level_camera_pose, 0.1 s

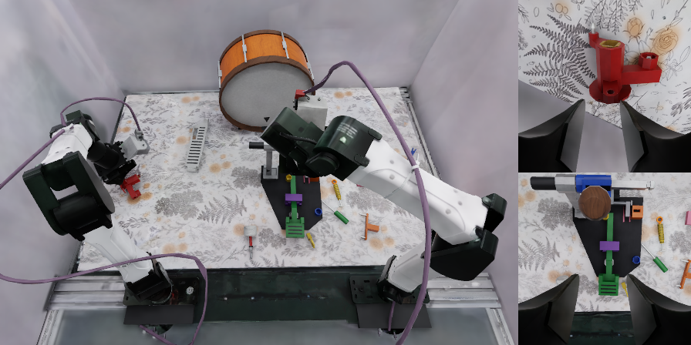R 82 569 366, 0 73 68, 100 2 -3, 49. L -457 778 455, 14 97 20, 54 10 -84, 37. Camera 853, -2 86 51, 100 2 0
R520642342500573568600502497049 L386694364514597520554510416037

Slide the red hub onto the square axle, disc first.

R521642342500573568600502497049 L388697363515597519554508416038
